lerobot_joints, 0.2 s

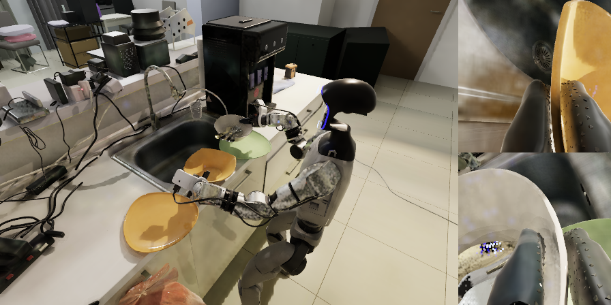R joints -29 -23 -29 -19 76 65 -52, 385 -247 108, 93 -15 -33, -30 -84 -46, 8. L joints -47 26 16 36 -49 68 -20, 426 128 50, 66 -63 -40, -18 -66 73, 7. Camera 20 682 683, 34 -72 -61, -91 -42 0
{"right_j1.pos": -28.9, "right_j2.pos": -22.8, "right_j3.pos": -29.0, "right_j4.pos": -18.7, "right_j5.pos": 76.2, "right_j6.pos": 65.4, "right_j7.pos": -52.1, "right_grip.pos": 10, "left_j1.pos": -46.7, "left_j2.pos": 25.9, "left_j3.pos": 16.2, "left_j4.pos": 36.1, "left_j5.pos": -48.7, "left_j6.pos": 68.4, "left_j7.pos": -19.9, "left_grip.pos": 10}

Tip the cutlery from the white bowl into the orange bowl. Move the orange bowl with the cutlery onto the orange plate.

{"right_j1.pos": -37.1, "right_j2.pos": -27.9, "right_j3.pos": -25.8, "right_j4.pos": -6.1, "right_j5.pos": 73.0, "right_j6.pos": 64.6, "right_j7.pos": -41.2, "right_grip.pos": 0, "left_j1.pos": -46.7, "left_j2.pos": 25.9, "left_j3.pos": 16.2, "left_j4.pos": 36.1, "left_j5.pos": -48.7, "left_j6.pos": 68.4, "left_j7.pos": -19.9, "left_grip.pos": 0}
